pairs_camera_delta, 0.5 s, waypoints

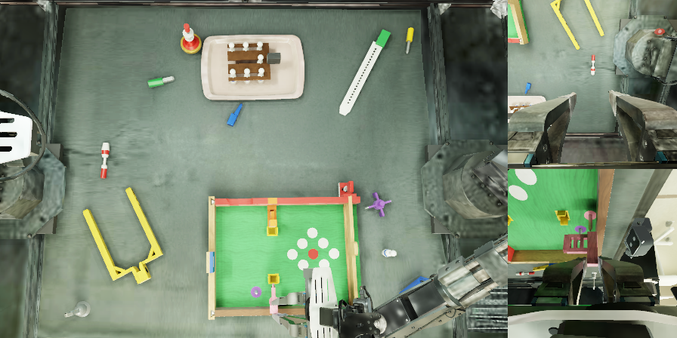R 42 251 730, -65 16 75, 2 98 -19, 13. L -307 -19 526, -2 18 98, -100 0 -2, 36. Camera 858, 2 -18 -98

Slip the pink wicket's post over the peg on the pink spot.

R: position x=+6 y=-2 z=+10 rotation rx=+1.0 ry=-0.6 rz=+0.2 grip=-13 | L: position x=+0 y=+0 z=+0 grip=+1
